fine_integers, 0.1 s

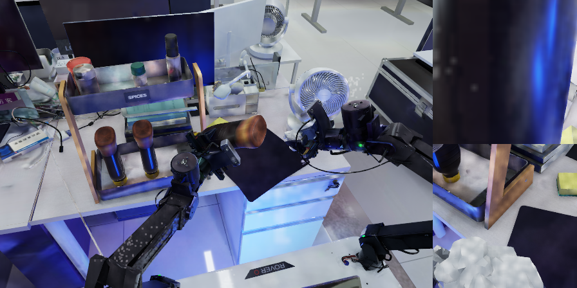R 250 -115 314, 68 58 -45, 64 -77 -3, 44. L 311 85 301, 76 -64 8, -29 -45 -84, 56. Camera -286 236 867, 71 -17 -69, -24 -97 0
24960,-11511,31450,-22610,-7884,-13682,4389,31070,8528,30098,-13062,14957,-21291,5587

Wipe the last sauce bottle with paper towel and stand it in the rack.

26391,-12739,29401,-23063,-7818,-13507,0,31749,9794,29333,-14164,13494,-21520,1569
